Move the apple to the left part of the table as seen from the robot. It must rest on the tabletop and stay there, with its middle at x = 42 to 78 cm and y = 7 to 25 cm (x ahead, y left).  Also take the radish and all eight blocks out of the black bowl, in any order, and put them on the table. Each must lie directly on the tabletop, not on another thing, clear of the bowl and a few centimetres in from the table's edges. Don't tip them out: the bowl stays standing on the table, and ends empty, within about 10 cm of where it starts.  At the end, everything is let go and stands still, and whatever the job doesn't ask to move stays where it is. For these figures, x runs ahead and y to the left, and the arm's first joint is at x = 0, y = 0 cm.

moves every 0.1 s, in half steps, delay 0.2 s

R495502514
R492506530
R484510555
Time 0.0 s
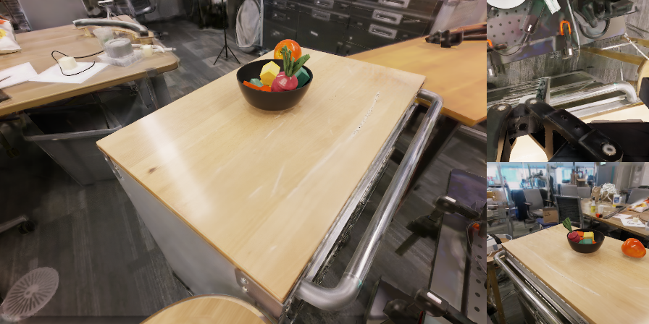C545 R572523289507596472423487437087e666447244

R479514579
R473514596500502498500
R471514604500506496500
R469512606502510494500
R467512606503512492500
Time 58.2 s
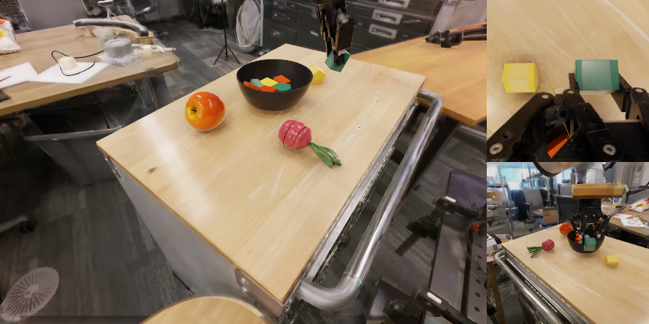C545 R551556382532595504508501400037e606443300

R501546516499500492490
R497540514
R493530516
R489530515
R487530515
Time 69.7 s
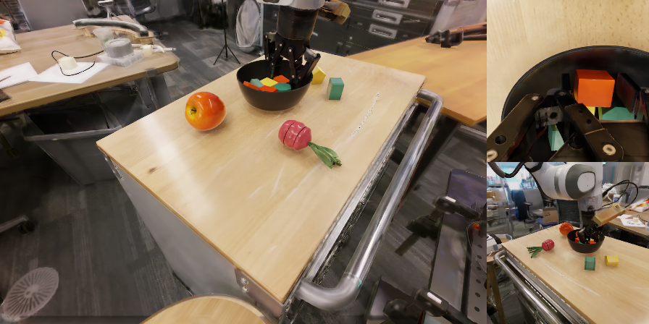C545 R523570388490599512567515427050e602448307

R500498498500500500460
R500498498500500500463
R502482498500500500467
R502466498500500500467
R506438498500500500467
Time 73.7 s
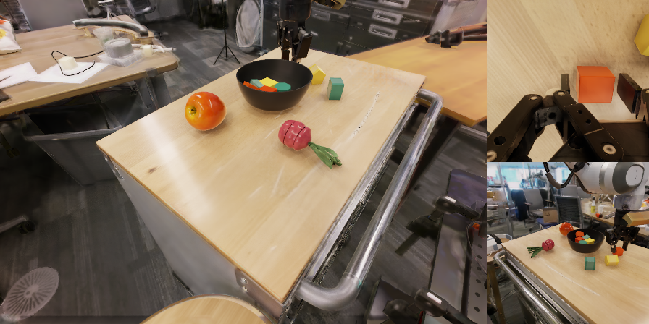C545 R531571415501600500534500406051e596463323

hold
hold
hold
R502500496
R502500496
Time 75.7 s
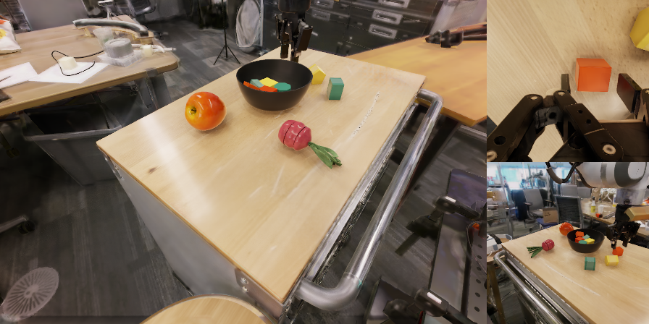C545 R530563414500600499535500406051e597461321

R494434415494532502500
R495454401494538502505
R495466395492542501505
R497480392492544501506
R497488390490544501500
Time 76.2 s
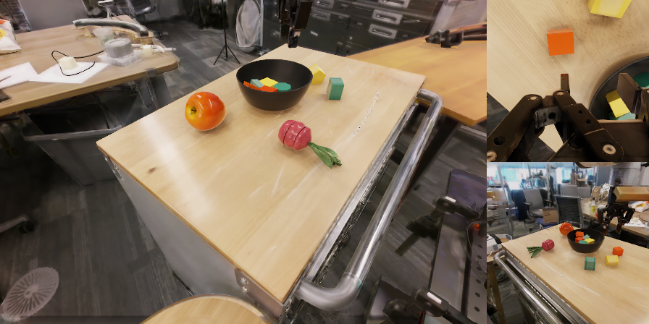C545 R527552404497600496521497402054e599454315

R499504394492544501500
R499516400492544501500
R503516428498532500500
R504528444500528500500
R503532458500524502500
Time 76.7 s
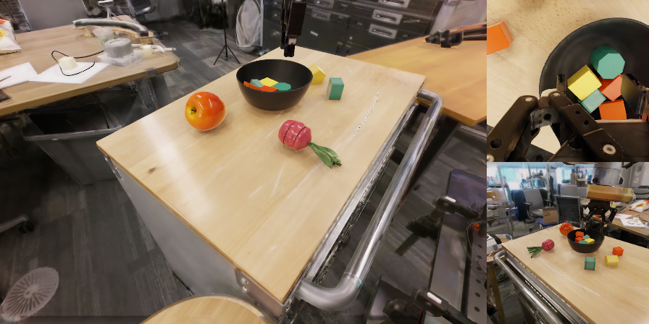C545 R524552385495599489496488401058e601449308

R503536462500524502500
R502528470500520502500
R501524478502516502500
R501520484504512502500
R501520488504510502500
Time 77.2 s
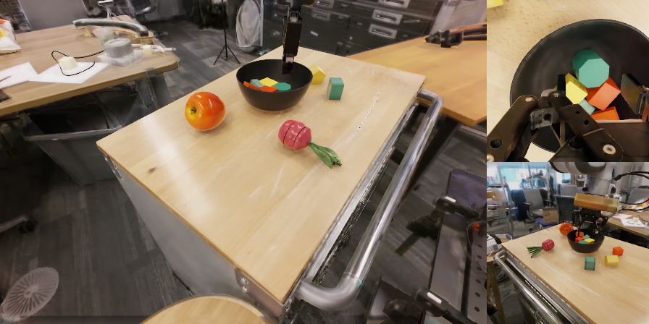C545 R523558380494599487487486402058e601448306

R501518488504510500500
R499516490504510500500
R499518492504508500500
R496520494504508502500
R498518496504506502500
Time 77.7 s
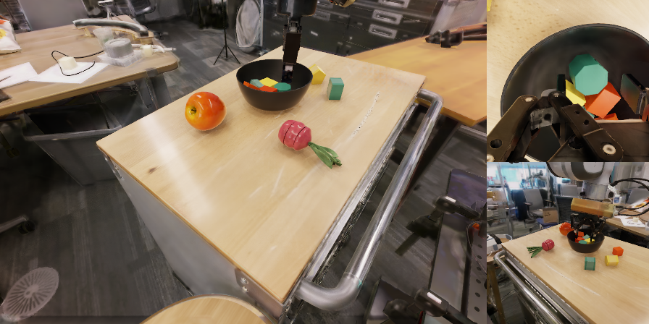C545 R523562378494599487484486402058e601448306

R498516496504506500500
R496512498504506500500
R496508500504506500500
R496506500504506500500
R496506500504506500500
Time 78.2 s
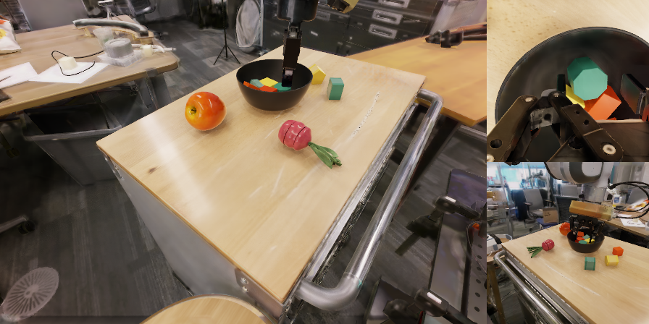C545 R524563377494599487483486402058e601448306

R496506502504506500500
R498506500
R502504500
R504502502
R506500502
R504498502
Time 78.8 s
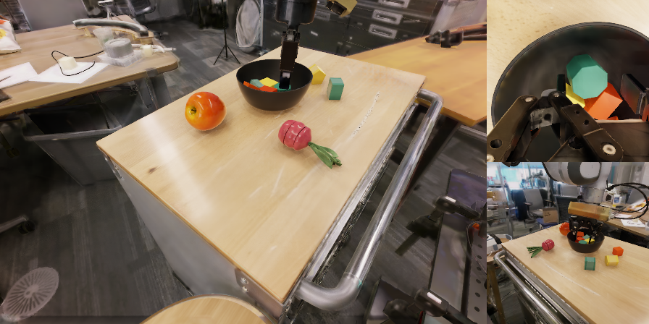C545 R523564377493599488481487403058e601448306

R504498502
hold
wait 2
R502502498506498498495
R502508496512496495495
R502514496513496493500
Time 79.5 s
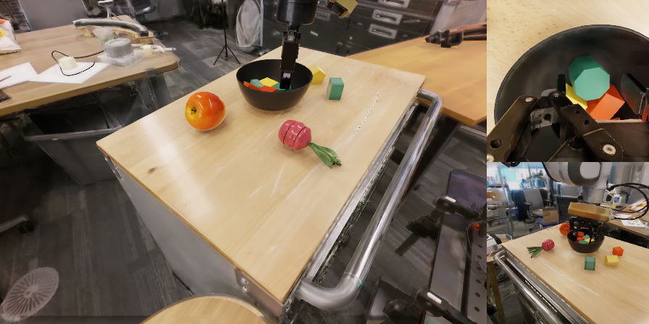C545 R523565377493599489480487403057e601448306

R505516492510498495500
R506516494508498497500
R508514499506500496500
R510514501
R508514503
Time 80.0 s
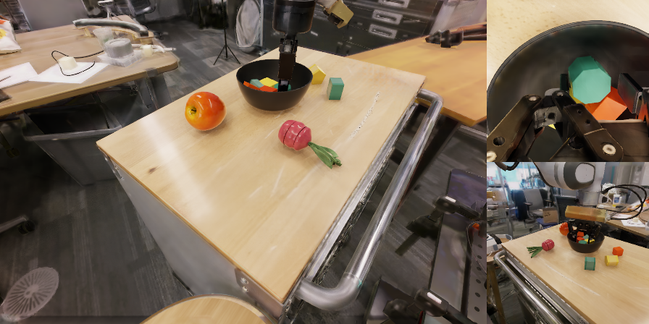C545 R522568376495600494482494402053e600448305

R506514502
R504510502
R502508504
R502506504
R502506504
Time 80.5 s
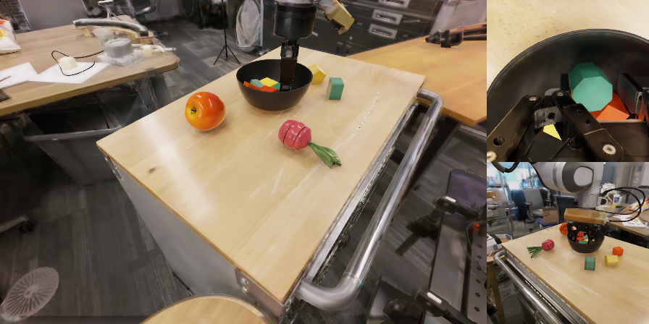C545 R523569376496600495481494402053e600448305

R502506504
R502506504
R502504504
R500504504
R498504502
hold
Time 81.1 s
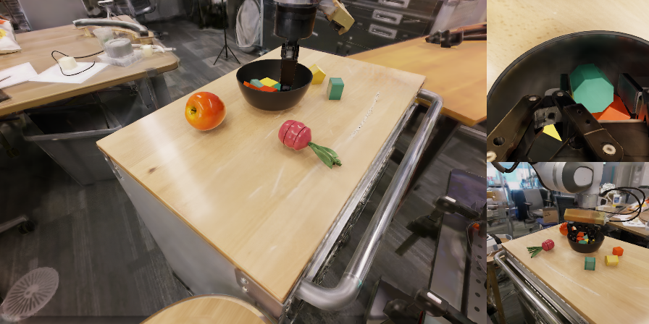C545 R523570376496600496482495402053e599448305

hold
hold
hold
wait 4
R498498502500500500460
R500500502500500500460
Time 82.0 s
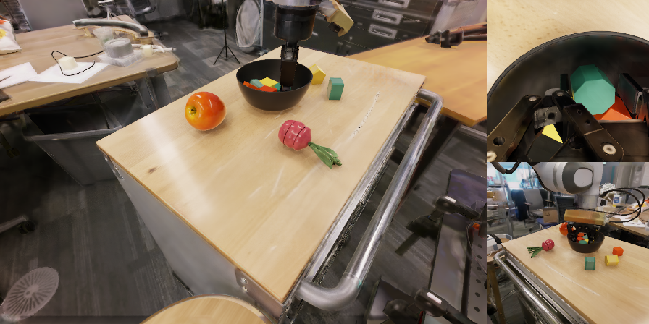C545 R523570377496600496482495402053e599448305

R500500500500500500460
R500502500500500500460
R502486500498500500462
R502472500498500500462
R504446498498500500462
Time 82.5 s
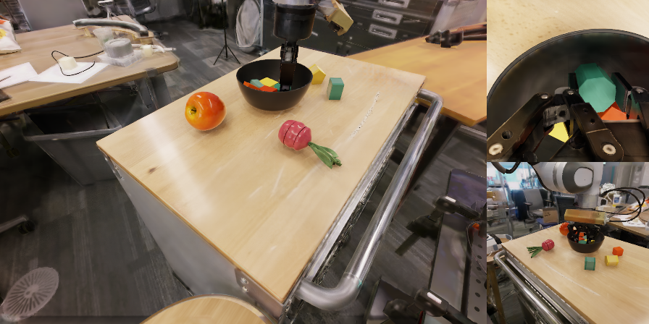C545 R523570377496600496482495402038e599448305

R510424495
R521406485498496498490
R529396480500492498490
R542400469500486498490
R553406461500480498490
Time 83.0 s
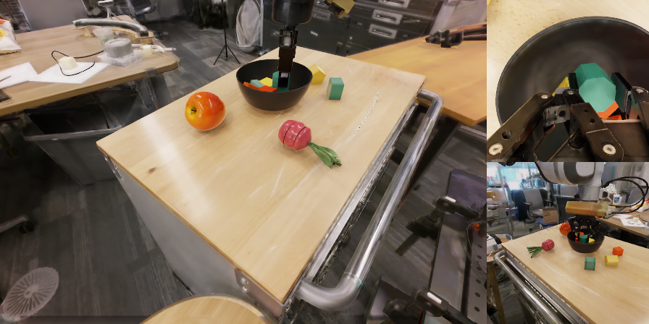C545 R522560378496600496482496402038e602446302

R566424448500474498490
R578440439502470498490
R589464430502470498490
R595480424502468496490
R595504424502468496490
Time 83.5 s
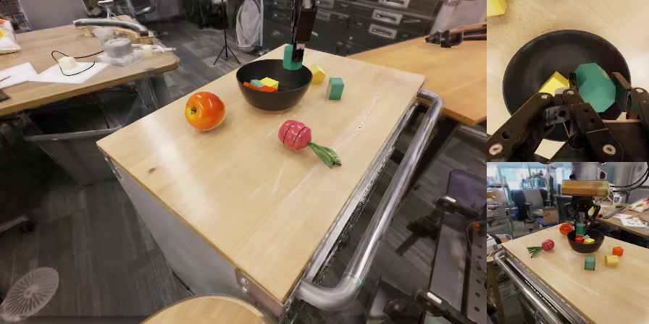C545 R529547373498600498495498400038e609440294

R591520426502468498490
R578542437504470500490
R568558446504472500490
R555568460504478502490
R542568469502482502490
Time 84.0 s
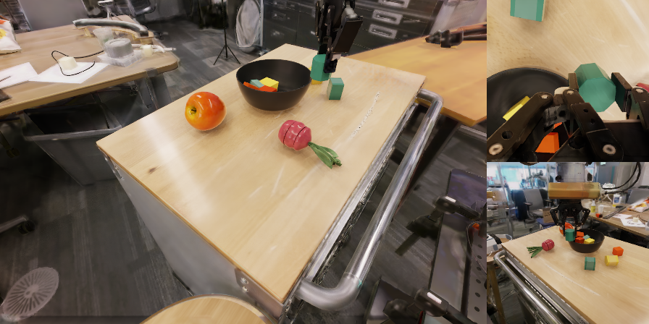C545 R540550363501600499510498401038e616436287

R534552476502486502490
R525544486502490502490
R519540491502492502490
R516538495
R514530497
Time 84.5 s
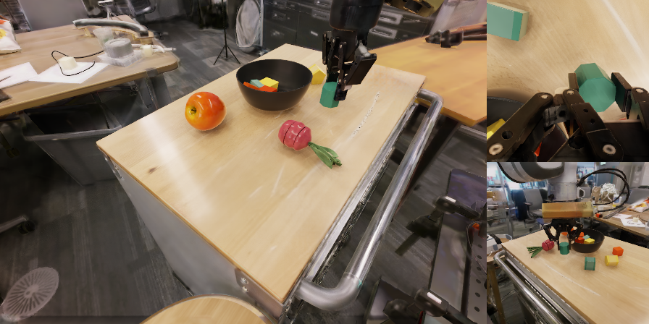C545 R545561359501600500518500402038e617436286

R514526497
R512522499
R512522499
R512522499
R514522499
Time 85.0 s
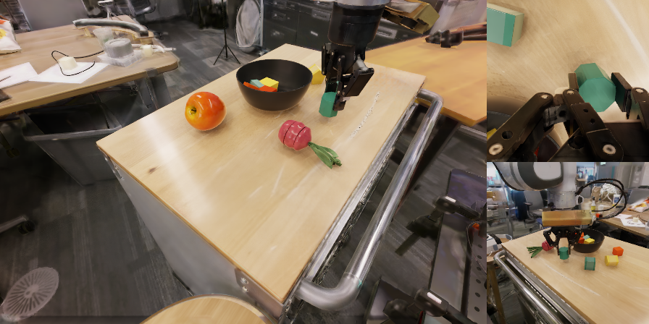C545 R545567358500600500518500402038e615437288

R514522499
R514516499
R514510499
R514506499500496500518
R514504499500496500518
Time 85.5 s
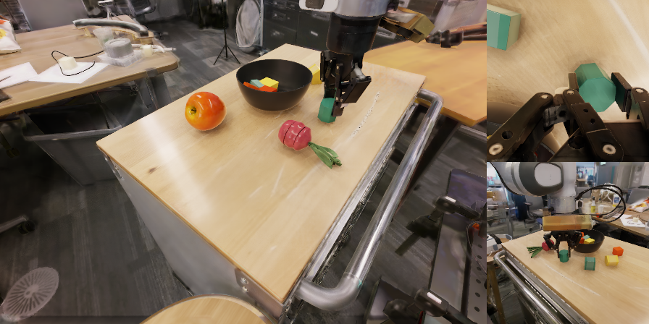C545 R545570358500600500519500402038e614437289

R512502499500498500518
R508500499500498502512
R504498498
R502496496
R500496496
